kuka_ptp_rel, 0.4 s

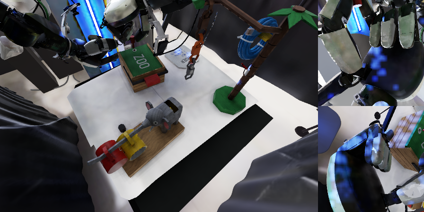R joints -56 -53 38 64 -17 38, 233 -37 73, 55 83 -2, 43 -26 87, 66, tips 11 116 79, 14 25 85, 15 73 13, 34 72 4, 50 73 -9. L joints 15 -81 73 113 -76 -21, 261 17 111, -57 37 -73, -56 -83 2, 13, tips 36 -94 65, 34 -53 67, 19 -73 9, 32 -72 -5, 47 -70 -19. Camera 668 -182 402, -41 33 -85, 60 80 2

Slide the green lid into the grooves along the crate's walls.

R: PTP_REL {A1 -0.01, A2 0.01, A3 -0.26, A4 -0.29, A5 0.54, A6 0.22}
R: GRIP(71.6)
L: PTP_REL {A1 0.64, A2 -3.86, A3 5.71, A4 -0.71, A5 -3.49, A6 -3.02}
L: GRIP(0.0)
